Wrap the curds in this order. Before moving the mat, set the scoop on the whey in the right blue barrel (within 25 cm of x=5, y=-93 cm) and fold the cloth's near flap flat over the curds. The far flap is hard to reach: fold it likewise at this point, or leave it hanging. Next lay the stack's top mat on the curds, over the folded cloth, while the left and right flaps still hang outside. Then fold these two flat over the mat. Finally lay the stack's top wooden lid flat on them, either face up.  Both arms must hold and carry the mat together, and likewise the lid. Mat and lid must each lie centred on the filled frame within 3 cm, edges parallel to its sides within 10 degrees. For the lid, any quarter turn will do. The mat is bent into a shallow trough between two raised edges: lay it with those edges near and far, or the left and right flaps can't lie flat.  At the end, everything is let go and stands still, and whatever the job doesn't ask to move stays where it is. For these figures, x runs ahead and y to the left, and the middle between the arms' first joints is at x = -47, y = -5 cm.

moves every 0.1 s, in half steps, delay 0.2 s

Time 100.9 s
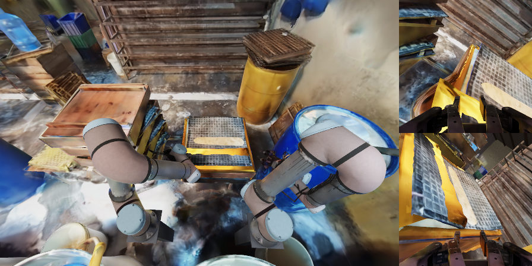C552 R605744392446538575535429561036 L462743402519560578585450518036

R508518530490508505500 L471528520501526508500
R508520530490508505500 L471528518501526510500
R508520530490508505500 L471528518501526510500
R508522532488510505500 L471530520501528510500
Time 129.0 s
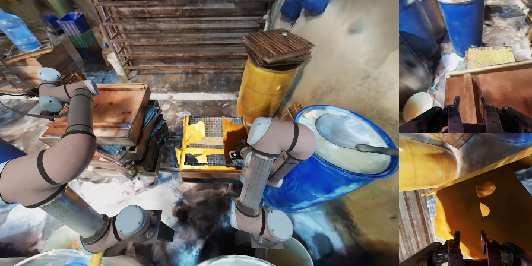C552 R568741410494565576477573436036 L284655404444583497509509599036

L474506494508496499500
L486506499
L494506500
L496506502
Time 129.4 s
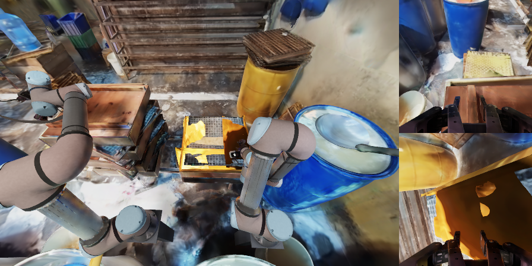C552 R568741410494565576477573436036 L277655403444583502504500600036

L498504502
L500504502
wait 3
R494502502500498502500
R478506507498494506500
R455514513495488514500
R423522521490480525500
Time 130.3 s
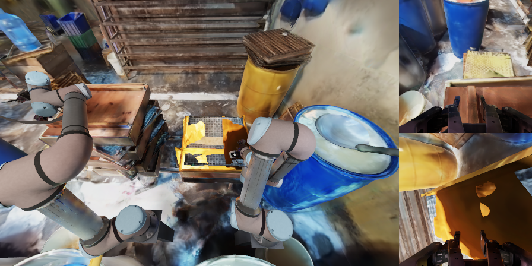C552 R567740410494565576477573436036 L277656403444583502504500600036

R390528527484472535500
R360528529479464545500
R332524529474458556500
R309512525470454566500
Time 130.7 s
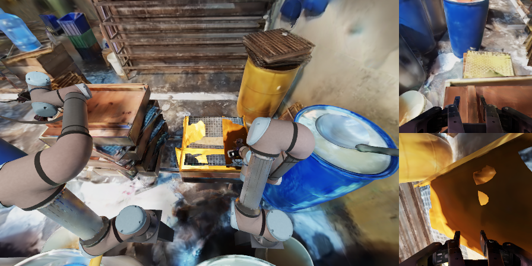C552 R560742412483566573476569432036 L277656403444583502504500600036

R293494516465452574500
R282472508459450583500
R279444499456450589500
R283414494450452593500
